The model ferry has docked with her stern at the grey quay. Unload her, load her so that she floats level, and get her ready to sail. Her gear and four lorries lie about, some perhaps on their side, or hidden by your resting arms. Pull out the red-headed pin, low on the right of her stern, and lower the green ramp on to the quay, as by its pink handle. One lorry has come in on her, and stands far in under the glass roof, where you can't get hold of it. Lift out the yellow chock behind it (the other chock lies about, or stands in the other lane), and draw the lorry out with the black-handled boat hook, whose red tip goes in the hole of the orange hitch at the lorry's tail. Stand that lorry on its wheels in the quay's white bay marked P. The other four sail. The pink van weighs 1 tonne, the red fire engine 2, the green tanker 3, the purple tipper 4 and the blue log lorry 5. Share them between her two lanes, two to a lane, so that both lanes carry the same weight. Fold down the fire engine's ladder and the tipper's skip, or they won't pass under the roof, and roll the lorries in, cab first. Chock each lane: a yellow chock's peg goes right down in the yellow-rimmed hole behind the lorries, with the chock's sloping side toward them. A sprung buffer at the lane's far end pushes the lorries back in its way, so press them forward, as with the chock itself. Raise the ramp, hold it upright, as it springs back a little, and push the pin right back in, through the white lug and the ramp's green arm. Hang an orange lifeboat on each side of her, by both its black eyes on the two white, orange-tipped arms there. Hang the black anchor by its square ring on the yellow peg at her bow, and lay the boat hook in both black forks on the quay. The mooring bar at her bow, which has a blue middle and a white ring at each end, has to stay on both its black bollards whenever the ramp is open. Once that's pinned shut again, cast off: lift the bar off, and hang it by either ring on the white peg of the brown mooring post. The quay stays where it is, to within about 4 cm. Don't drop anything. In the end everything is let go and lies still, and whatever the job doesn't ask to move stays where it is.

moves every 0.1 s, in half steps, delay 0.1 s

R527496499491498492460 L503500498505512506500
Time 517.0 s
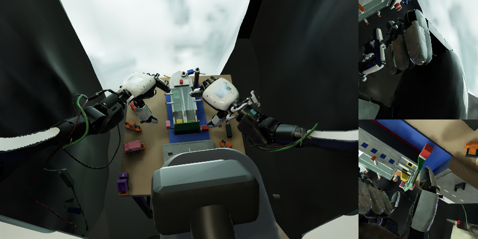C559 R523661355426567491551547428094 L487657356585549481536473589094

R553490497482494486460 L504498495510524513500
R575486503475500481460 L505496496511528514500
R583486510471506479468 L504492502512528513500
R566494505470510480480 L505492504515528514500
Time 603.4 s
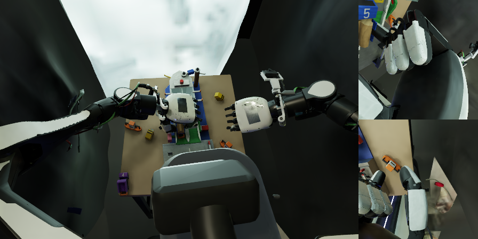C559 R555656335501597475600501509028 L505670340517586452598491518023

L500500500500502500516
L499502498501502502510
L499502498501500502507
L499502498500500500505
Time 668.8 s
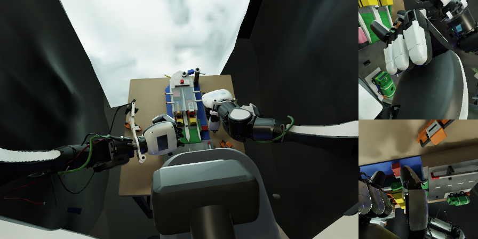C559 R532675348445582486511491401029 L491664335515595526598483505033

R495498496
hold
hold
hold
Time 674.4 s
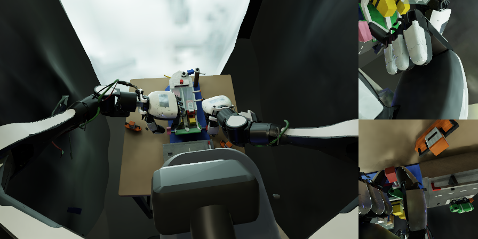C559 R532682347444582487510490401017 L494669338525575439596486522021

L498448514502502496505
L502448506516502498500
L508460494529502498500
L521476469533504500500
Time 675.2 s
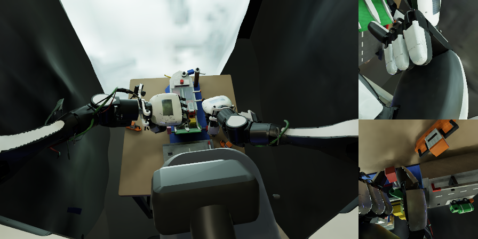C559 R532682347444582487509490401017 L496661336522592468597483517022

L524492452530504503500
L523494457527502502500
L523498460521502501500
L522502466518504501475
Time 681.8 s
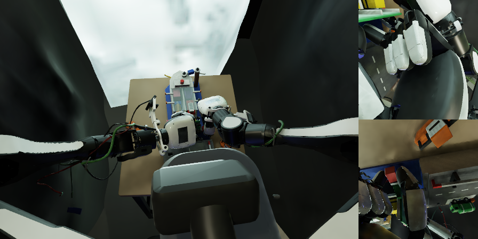C559 R528682346445583487511492401017 L505668338515598513598484508000

R469496486497494510490 L508488507
R469496486499494508490 L508488507
R473498488498494507490 L505488506
R476498488496494505490 L505488506
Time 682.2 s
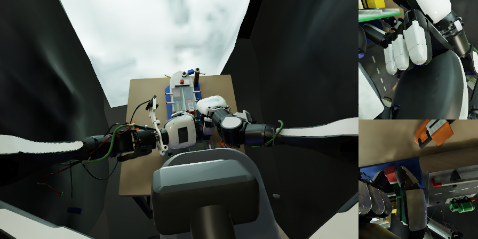C559 R528682346444582487512492401017 L505668338515598513598484508000

R476498488496494505490 L505488506
R476498488498494507490 L508488507
R476498488499494506490 L508490507
R476498488498494507490 L506488505
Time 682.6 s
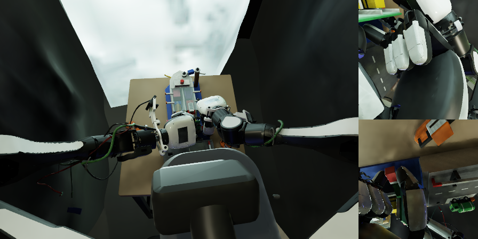C559 R528682346444582486512492401017 L505668338515598513598484508000

R476498488498496507490 L505488506
R476498488496496505490 L506488508
R484500492498496504521 L508488507
R491500494498498504521 L506488505
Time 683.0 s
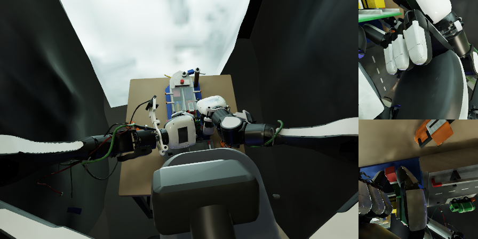C559 R528682346445582487512492401017 L505668338515598513598484508000

R498502497498500504517 L505488506
R515506504500500497510 L508488507
R515506504499498496507 L508482487
R514506502501498494506 L509474468
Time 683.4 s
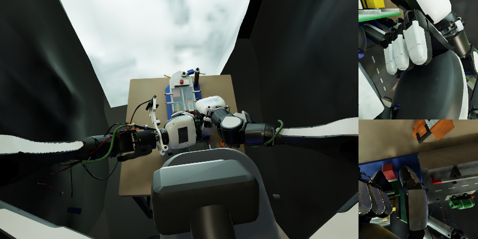C559 R526681346441580486512491401028 L505667338515598515598484507000

R512504503502500496505 L494458459
R514506502 L477452457
R521482504501502494500 L452456476490492507537
R528456507500502493500 L437464493487484512537
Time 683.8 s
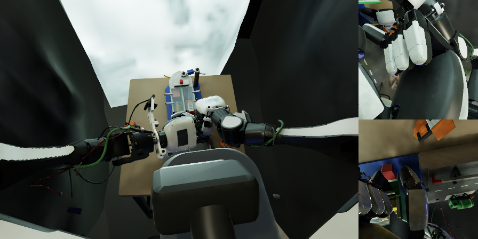C559 R526681345443580484513490401029 L504657332517597514598482506004

R528454507504494495506 L432484509485474516530
R530464507508484497506 L432496516486468518518
R535478503508474494506 L438508514485464516511
R538484504510470493505 L446510511485464514507
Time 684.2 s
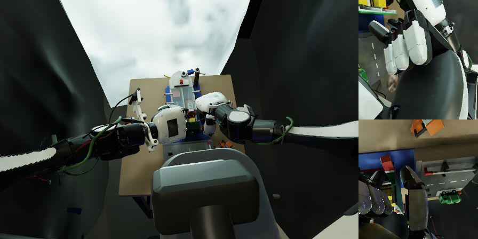C559 R527674344445581478525491404030 L492655335505599509597493523028

R539488505510470493500 L450514507483464510506
R545490506510470490500 L452516506484462509505
R546492505513470490500 L452518506488462507500
R546492505511472492500 L455518507492462506500
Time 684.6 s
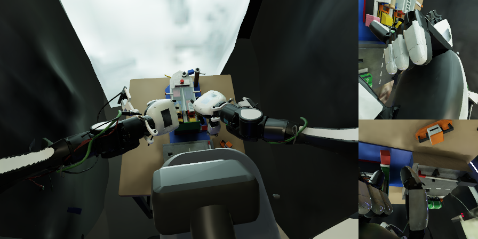C559 R528671342455584469553497415031 L481657339497600499587502550030

R545496503513470490500 L458520507495462506500
R544496505512472493500 L459522506495462504500
R544498502514470492500 L460524503496462501500
R542498499513470490500 L460524503497462500500
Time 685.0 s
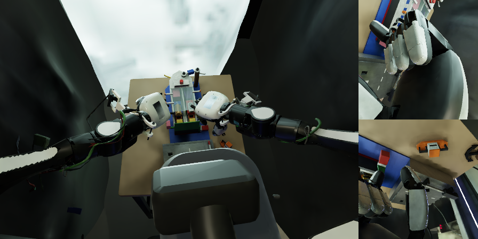C559 R531669341465588467571501429031 L474659341496600498573504568030

R539500498514468492500 L458526504500462500500
R537500499515468494500 L456528505503462498500
R535500496513472498500 L454530505505462496500
R538500501514474495500 L454532505506462495500
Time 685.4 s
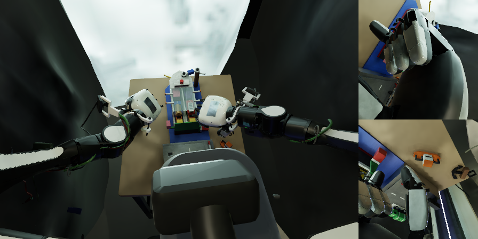C559 R532668337477592467589506455032 L464662344499600501551500586031

R545500506515472494500 L452536506508464494500
R546502511518472494500 L452538506510464493500
R544502509518474494500 L469528499505478496500
R542502506518474494500 L490518493500492500500
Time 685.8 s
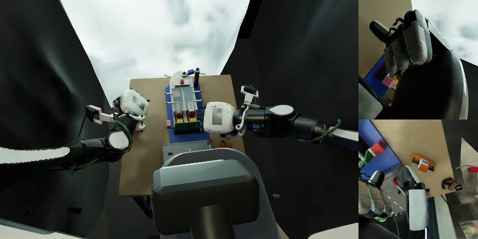C559 R534668335484594471597509476032 L456666347502600508533492594031

R542502506519472495500 L503510490
R542502506519472495500 L506508491
R543504507519472495500 L501508492
R540504507520472497500 L502508493
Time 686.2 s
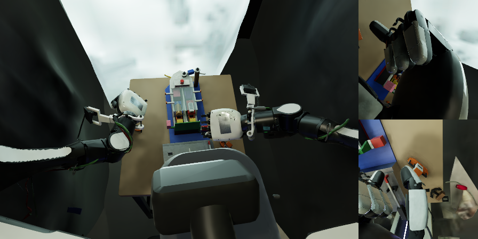C559 R537667333490598481599511505032 L455667347502600508531492595031

R539504508520472497500 L502506493
R539504505519472498500 L502504496
R539506508519472498500
R539508508519472498500
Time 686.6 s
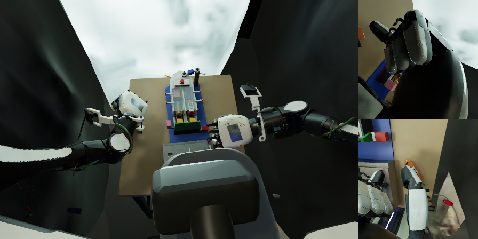C559 R540666331490599489595512527032 L456668346502600508531492595031

R536508508520472500500
R534508505518472501500
R534510505517474502500
R532510506517474502500
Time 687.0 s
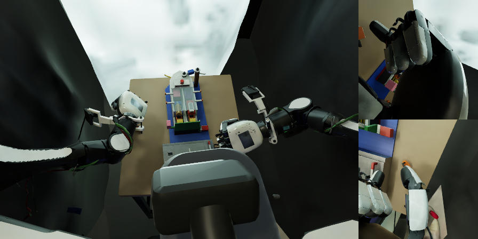C559 R543666329487599500584511553032 L456668346502600508531492595031

R527510509513484500500
R527510509513486500500
R527512509515482504500
R529512508513484500500
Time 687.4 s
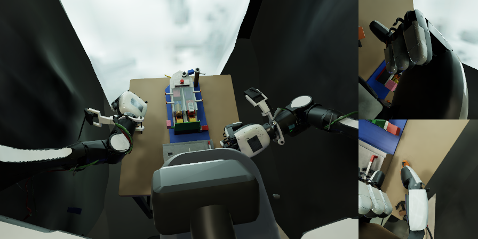C559 R545667328481598505573511567032 L456668346502600507531492595031

R524512512506496495500
R518508517505504496500
R515506516505506496500
R516506515505506494500
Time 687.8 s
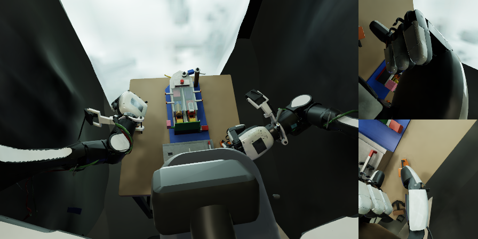C559 R546668327480598505570510571032 L456668346502600507531492595031

R516506515505506494500
R512502513505504496500
R509500508
R506500505
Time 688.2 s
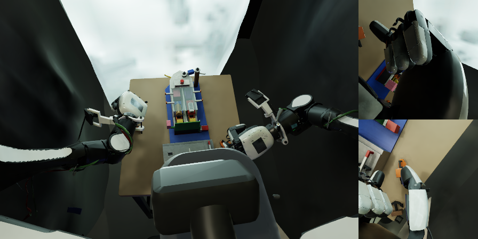C559 R547668329482598507571508570032 L456668346502600507531492595031

R504502502
hold
hold
hold
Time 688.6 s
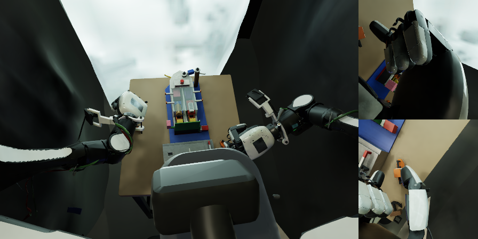C559 R548668329482598507571508570032 L456668346502600507531492595031

hold
L512514506
L527528512
L530542513
L526548511
L514532505
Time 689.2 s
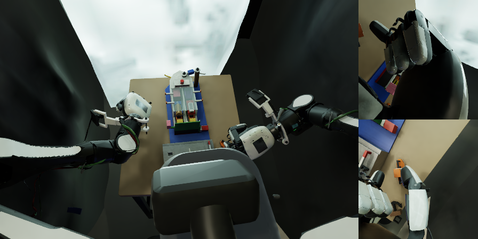C559 R548668329482598507571508570032 L460674348503600508531492595031

L506524501
L502522503
L498516501
L500508500
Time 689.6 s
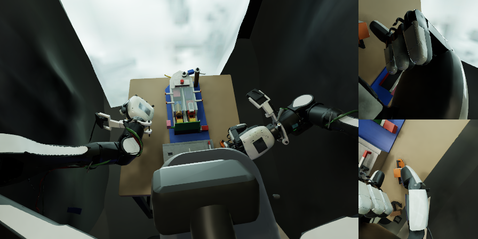C559 R548668329482598507571508570032 L460678348502600507531492595031

L501500502500500500467
L500500503500500500467
L500500503500500500481
L498498501500500500489
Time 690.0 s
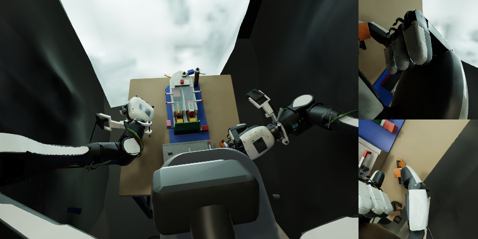C559 R548668329482598507571508570032 L460679349502600507531492595015

L500498500500500500489
L500500500500500500489
L500476500
L500450500
L501456502
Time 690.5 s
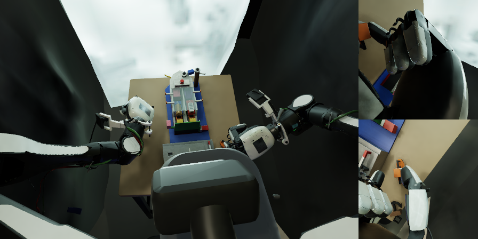C559 R548668329482598507571508570032 L461676348502600505531495595015

L498476504
L496494501
hold
hold
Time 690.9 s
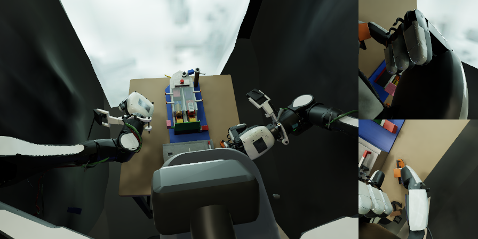C559 R548668329482598507571508570032 L460673349503600507531493595015

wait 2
L512492509497516502490
L525486516491530504490
L531480524490538503490
L529478528493538500490
L523478527496538501490
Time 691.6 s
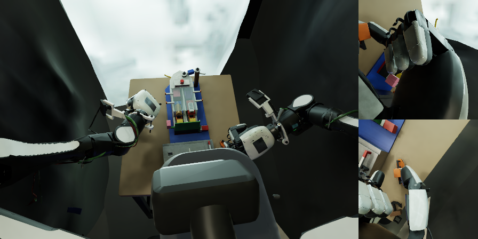C559 R548668329482598507571508570032 L467670351501600500553500585015

L522480526496538501490
L522478526496538501490
L523478527496538498490
L526478528498538497490
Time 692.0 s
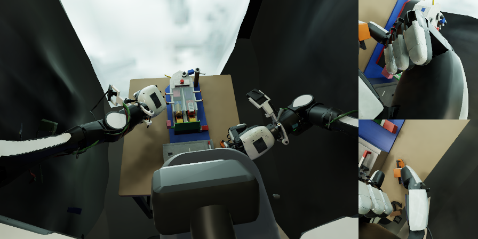C559 R548668329482598507571508570032 L473667355500600496574503567015

L523480527499540498490
L525480526500540497490
L528482527502540496490
L532482526501540494490
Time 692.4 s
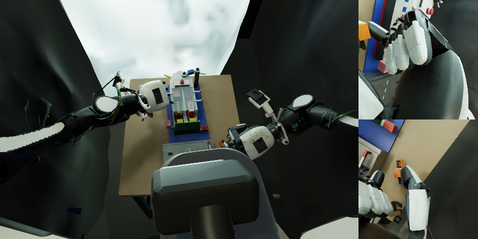C559 R548668329482598507571508570032 L477663360499600497590502544015

L532482526502540496490
L529482525505536496490
L527486522504530495490
L523490517504526495490
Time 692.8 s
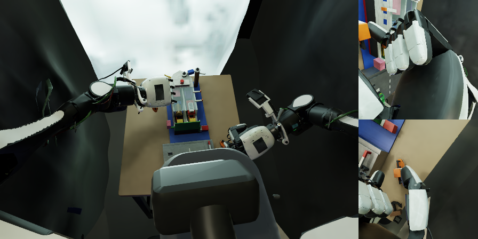C559 R548668329482598507571508570032 L482660364501600499598499520015

L521494511502516496490
L519496508500508497490
L519498505
L521496504502504499490
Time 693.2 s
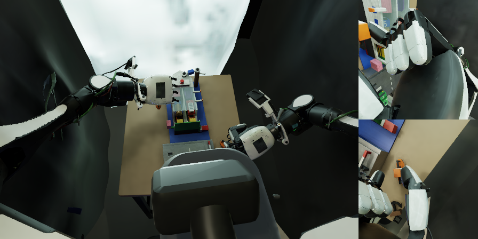C559 R548668329482598507571508570032 L485659365503600500599497513015

L521496504502506499490
L516498505
L510498503
L504498502
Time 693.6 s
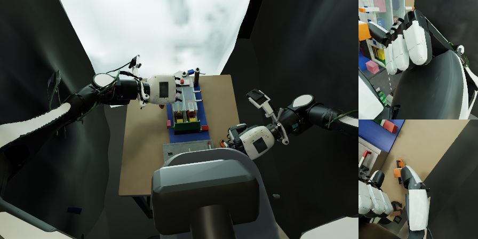C559 R548668329482598507571508570032 L487659366503600500599497510015

L504498502
hold
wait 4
L506500501497500500490
L511500502
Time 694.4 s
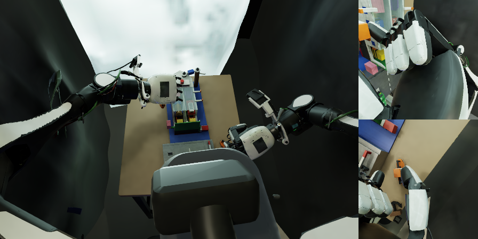C559 R548668329482598507571508570032 L488659366503600500599497510015

L515498504497500500490
L517498502
L518498504
L515500504
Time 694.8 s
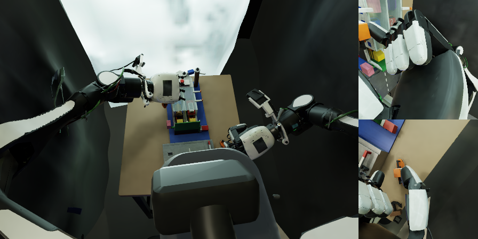C559 R548668329482598507571508570032 L490659366503600498599497510015

L517500502
L516502501
L516502501
L510506500
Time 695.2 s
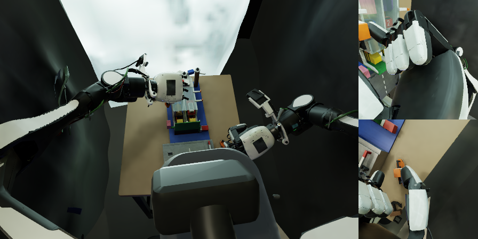C559 R548668329482598507571508570032 L493659367504600498599497510015

L506512498
L502512499
L499510498
L499506498
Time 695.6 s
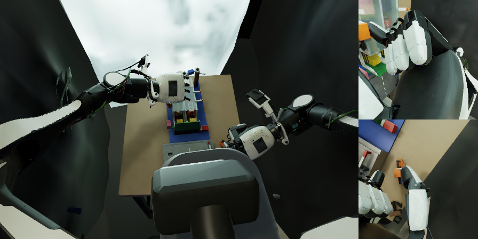C559 R548668329482598507571508570032 L494660367504600499599496510015

L499504498
hold
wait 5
R498518501 L500500500500500500520
R497536500 L500500500500500500520
